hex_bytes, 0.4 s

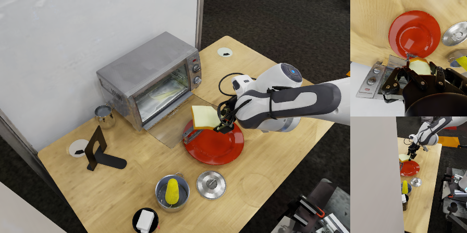R 162 745 562, -42 89 19, -32 5 -95, 70. Camera 902, 0 78 62, 100 0 0

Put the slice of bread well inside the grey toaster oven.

56784390F95E682AC7A88
